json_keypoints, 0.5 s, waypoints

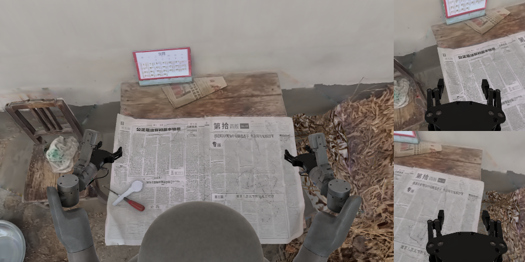R 467 -334 232, 79 21 -58, 26 -97 0, 69. L 463 336 227, 79 -20 -58, -25 -97 0, 69. Camera 19 -3 1293, 44 2 -90, 3 -100 -1
{"right": {"points": [372.4, -359.6, 302.0, 455.3, -291.0, 232.5, 478.5, -377.4, 232.5]}, "left": {"points": [367.9, 360.4, 296.4, 451.7, 292.9, 226.9, 474.0, 379.5, 227.3]}}

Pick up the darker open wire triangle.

{"right": {"points": [366.0, -349.7, 300.4, 439.0, -313.1, 210.7, 456.4, -342.3, 219.9]}, "left": {"points": [339.6, 363.2, 276.8, 417.5, 295.3, 213.3, 425.8, 326.8, 199.6]}}
